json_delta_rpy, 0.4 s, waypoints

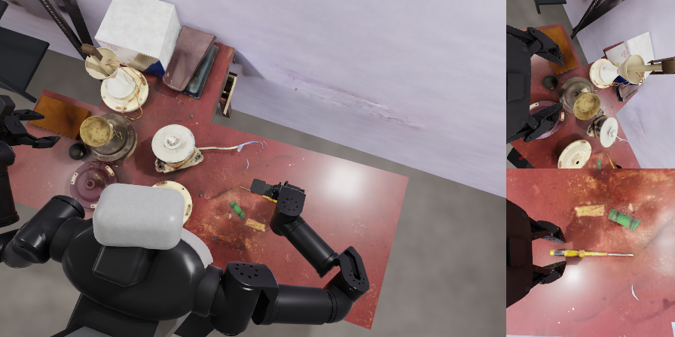R 303 -284 14, 0 0 -100, 100 1 0, 47. L 269 546 229, 48 -28 -83, -50 -87 1, 92. Camera 135 -220 1307, 20 7 -98, 33 -95 0

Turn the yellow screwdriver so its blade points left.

{"right": {"position": {"x": -4.0, "y": -11.4, "z": 67.8}, "rotation": {"roll": -0.4, "pitch": -0.4, "yaw": -0.1}, "grip": 0.55}}
